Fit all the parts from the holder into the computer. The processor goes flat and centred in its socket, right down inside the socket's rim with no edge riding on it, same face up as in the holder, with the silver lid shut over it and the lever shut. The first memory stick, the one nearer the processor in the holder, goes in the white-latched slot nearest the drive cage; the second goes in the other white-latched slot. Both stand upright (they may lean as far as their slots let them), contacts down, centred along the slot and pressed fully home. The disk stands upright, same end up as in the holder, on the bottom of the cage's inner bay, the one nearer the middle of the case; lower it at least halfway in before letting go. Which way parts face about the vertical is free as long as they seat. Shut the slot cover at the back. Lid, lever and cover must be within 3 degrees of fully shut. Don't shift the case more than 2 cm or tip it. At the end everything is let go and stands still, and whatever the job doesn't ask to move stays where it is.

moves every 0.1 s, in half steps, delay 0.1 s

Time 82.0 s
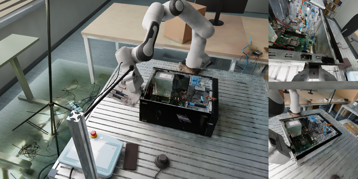C540 R512706483543580458474466409000e556619594

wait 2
R489480512
R478460521
R460450541509506506514
R444444558519512512506
R453454553519510512505
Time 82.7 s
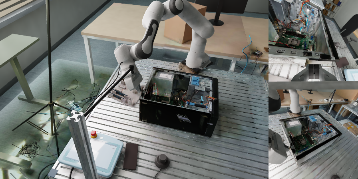C540 R507701487541580457473466410009e557617595

R453462560529516517500
R449470565536520520508
R461484555534516517508
R457484560535518518508
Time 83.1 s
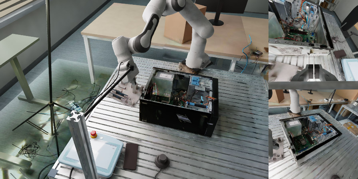C540 R500695494533587462468472409004e560611597

R450484564537520522505
R453486557536518520500
R447484563537520522505
R443482568537520522505
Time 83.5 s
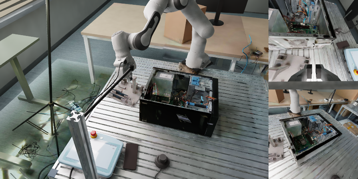C540 R493693503523593471463481409009e562608597

R445484563534520521500
R443488564537522522505
R441492565541524524505
R441508560542526526507
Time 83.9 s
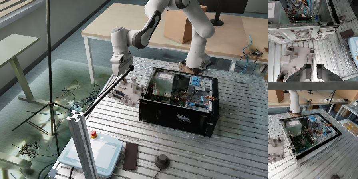C540 R485692513512598483455490411014e565605596

R442518555539526525506
R453544541530518519509
R458564531520512513507
R462576522514508510505
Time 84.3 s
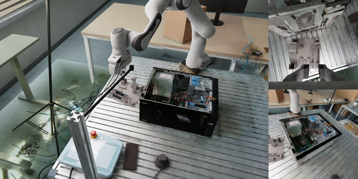C540 R480697520504600496449499414023e565606594

R467592511508506509506
R473600502505504508506
R478598495505504508500
R481574493506504510500
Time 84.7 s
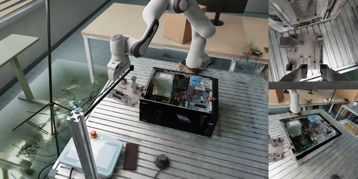C540 R478711523505600497448500415027e561611594

R481562493506504510506
R481550493506504510506
R480544494506504510505
R480540494506504510500
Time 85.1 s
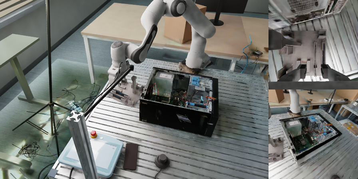C540 R478719523505600497448500415031e559615593

R480536494506504510500
R479532492506504510500
R479528492506504510500
R479526492506504510500
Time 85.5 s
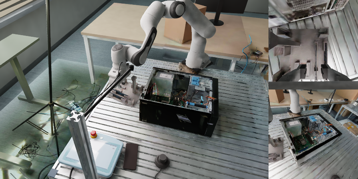C540 R479724523505600497448500415031e558617592

R476526491506504510500
R476526491506504510500
R476522491506504510500
R476516491506502510500
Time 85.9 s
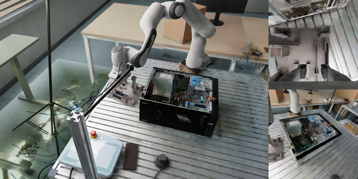C540 R479726523505600497447500415031e557618592

R476510491506502510500
R476508491506502510500
R476506491506504510500
R476506491506504510500
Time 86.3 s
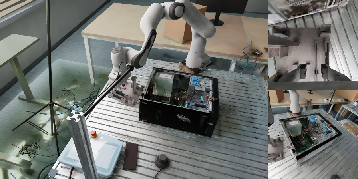C540 R478727523504600498447500415031e557619591

R480508491505502508500
R487508494503502505500
R493506497
R496502500
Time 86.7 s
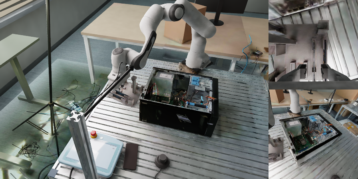C540 R476728522500600500447500415031e557621590

R498498504
R499496503
R501496502
R504496502
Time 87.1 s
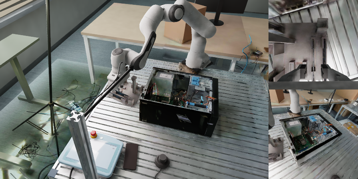C540 R476728522500600500446500416031e556622589

R504498502
R504498502
R504498502
R504498502
R504498502
R504498502
R504498502
R504498502
R504498502
R504498502
R504498502
R500514500
R497528499
R496538498
R493544497
R491546496
R488542496
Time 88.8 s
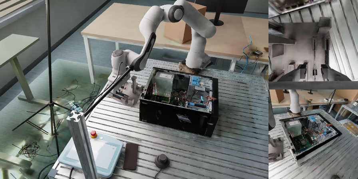C540 R477732522502600500446501416031e556623589

R485538495
R484530493
R484526493
R486526492
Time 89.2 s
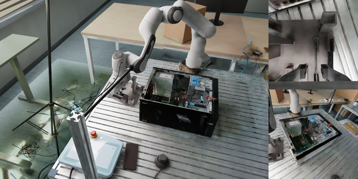C540 R477735523502600500447501416031e555625589

R487526494
R487524494
R487520494
R486516492
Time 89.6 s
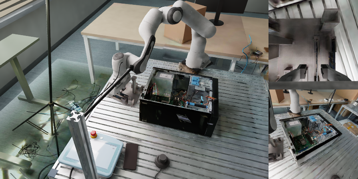C540 R477737523502600500447501415031e555625589

R486514492
R486514492
R486514492
R487512494
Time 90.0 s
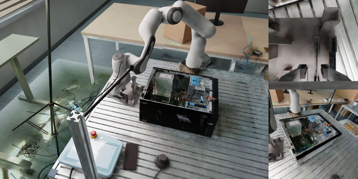C540 R477737523501600500446500416031e555626589

R489510493
R491506494
R497502495
hold
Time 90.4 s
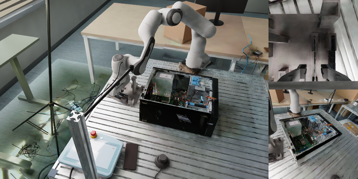C540 R476739522500600500446500416031e554628588

hold
R501496502
R500498504
R502498503
R502498503
R504498502
R504498502
R504498502
R504498502
R504498502
R504498502
R504498502
R504498502
R504498502
R504498502502498499469
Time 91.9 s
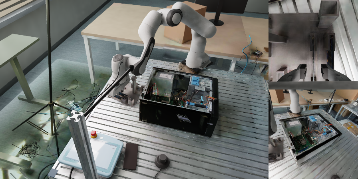C540 R475739522500600500446500416031e554628588

R501498502502498499469
R501496502500500500484
R501496502
R501496502
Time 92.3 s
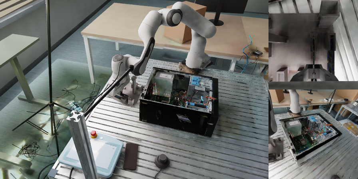C540 R476739522500600500446500416003e554628588

hold
R501476502
R501456502
R501418502502510499497
R503386501499520498497
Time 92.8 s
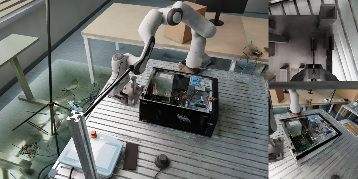C540 R475735522499600501446500416003e556624588

R504358500498530497497
R509342499495536496497
R515338498494542494497
R518340496494544494497
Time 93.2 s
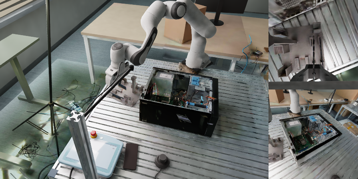C540 R474715522498600503435501424003e560615590

R543354485493548493497
R564368474491552494497
R587412465491546494497
R601448461492540495497
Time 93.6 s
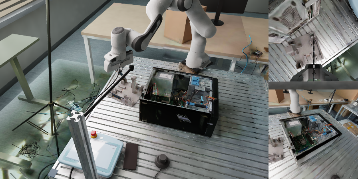C540 R479689521498600502417499444003e569603592

R607476460494534494497
R583492467493526493497
R580498467491524494497
R578500463489524497497
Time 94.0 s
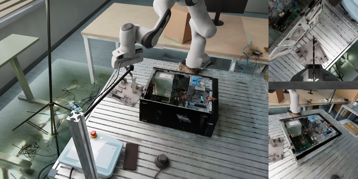C540 R493686517499600504410501457003e577595592

R587502458489526497497
R576500462489520497497
R580498462489522497497
R583496460489524497497
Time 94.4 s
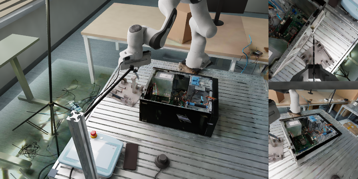C540 R504687513499600504406501466003e582591591

R591496457489526497497
R576496462489522497497
R579496460489522497497
R581496459489524497497
